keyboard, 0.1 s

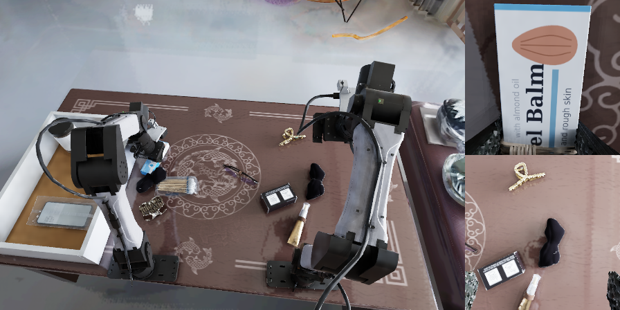R 255 545 427, 4 87 49, 100 0 -7, 94. L -292 841 550, 5 99 14, 95 0 -31, 44. Camera 858, -1 83 55, 100 1 0

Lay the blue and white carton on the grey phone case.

L> x11
